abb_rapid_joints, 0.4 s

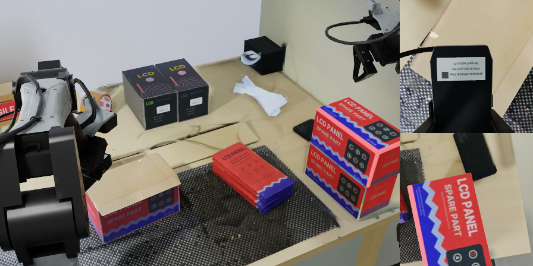R joints -13 77 97 -83 -5 -10, 277 -359 309, 46 -2 -89, -3 -100 1, 98. L joints -7 89 79 -64 13 36, 327 232 180, 25 -25 -94, -71 -71 0, 32. Camera -398 276 779, 76 -28 -59, -35 -94 0
T_ROB_R: MoveAbsJ [-13.3,77.1,97.4,-83.0,-5.1,-10.2], vmax, fine, tool0;
T_ROB_R: g_MoveTo 98.2;
T_ROB_L: MoveAbsJ [-7.3,88.9,79.2,-63.7,12.6,36.0], vmax, fine, tool0;
T_ROB_L: g_MoveTo 32.0;

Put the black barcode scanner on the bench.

T_ROB_L: MoveAbsJ [2.4,82.2,70.3,-64.9,13.8,40.5], vmax, fine, tool0;
T_ROB_L: g_MoveTo 27.5;
